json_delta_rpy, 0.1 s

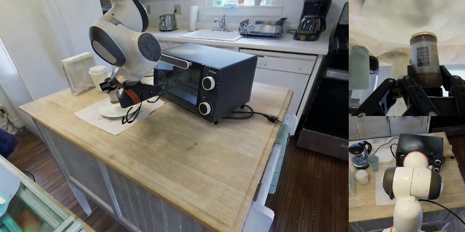R 461 20 100, 23 79 -57, -96 26 -2, 45. Camera 10 -557 395, 71 46 -53, 53 -85 -4

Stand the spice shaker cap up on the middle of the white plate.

{"arm": {"position": {"x": -0.2, "y": 0.0, "z": -2.5}, "grip": 0.05}}
